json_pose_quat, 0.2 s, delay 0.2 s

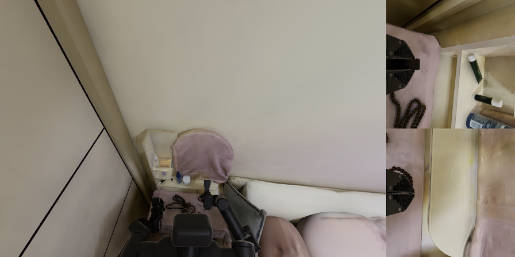R 428 -104 89, 48 2 -88, 3 -100 -1, 2. L 346 238 94, 74 8 -67, 12 -99 1, 17. Camera -56 3 1339, 69 3 -72, 8 -100 4
{"right": {"position": [0.428, -0.104, 0.089], "rotation": [0.007, -0.969, -0.015, -0.246], "gripper": 0.002}, "left": {"position": [0.346, 0.238, 0.094], "rotation": [0.022, -0.912, -0.056, -0.405], "gripper": 0.017}}

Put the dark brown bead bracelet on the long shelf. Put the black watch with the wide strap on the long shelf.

{"right": {"position": [0.430, -0.105, 0.091], "rotation": [0.007, -0.969, -0.014, -0.248], "gripper": 0.000}, "left": {"position": [0.350, 0.228, 0.099], "rotation": [0.020, -0.913, -0.048, -0.405], "gripper": 0.004}}
